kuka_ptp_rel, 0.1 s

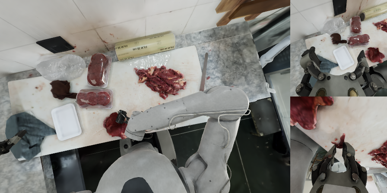R joints 27 -67 -19 -124 21 38 69, 238 -47 57, -1 -1 -100, 84 -54 -1, 19. L joints 110 -30 -161 -118 -7 -17 -80, 359 444 312, 78 -30 -55, -37 -93 -2, 121. Camera 311 -92 782, 7 -2 -100, -25 -97 0

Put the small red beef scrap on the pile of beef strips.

R: PTP_REL {A1 1.30, A2 2.16, A3 -0.14, A4 0.06, A5 -0.16, A6 -2.31, A7 1.25}
R: GRIP(0.0)
